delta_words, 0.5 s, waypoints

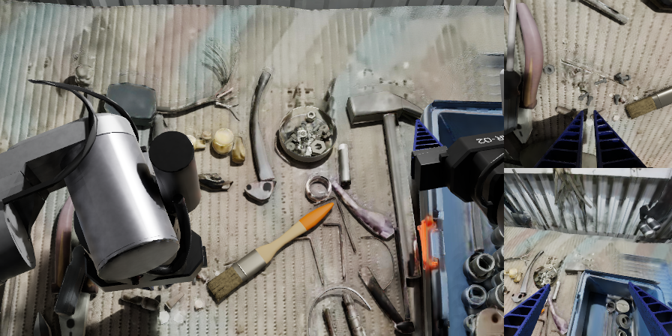R 220 639 301, -15 57 81, 98 1 17, 103. L -109 802 169, 0 100 0, 99 0 13, 15. Camera 831, 0 93 36, 100 0 0

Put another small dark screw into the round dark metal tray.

L down 13 tipaway 0 open 1
